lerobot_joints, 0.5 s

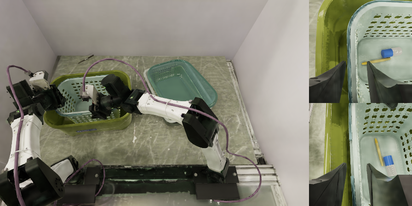R joints 59 121 97 -6 -30 -21, 235 234 175, -4 90 -43, 99 8 8, 33. L joints 28 62 44 -21 23 8, 300 393 174, 82 -1 -57, 9 -98 15, 35. Camera -124 -3 853, 51 -4 -86, -1 -100 4
{"right_j1.pos": 59.1, "right_j2.pos": 120.7, "right_j3.pos": 96.8, "right_j4.pos": -6.1, "right_j5.pos": -29.8, "right_j6.pos": -21.0, "right_grip.pos": 37, "left_j1.pos": 28.3, "left_j2.pos": 61.6, "left_j3.pos": 43.9, "left_j4.pos": -21.3, "left_j5.pos": 22.6, "left_j6.pos": 7.7, "left_grip.pos": 39}

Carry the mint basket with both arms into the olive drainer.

{"right_j1.pos": 59.5, "right_j2.pos": 120.5, "right_j3.pos": 96.9, "right_j4.pos": -6.7, "right_j5.pos": -29.9, "right_j6.pos": -21.1, "right_grip.pos": 38, "left_j1.pos": 28.4, "left_j2.pos": 61.6, "left_j3.pos": 43.9, "left_j4.pos": -21.3, "left_j5.pos": 21.9, "left_j6.pos": 7.4, "left_grip.pos": 39}
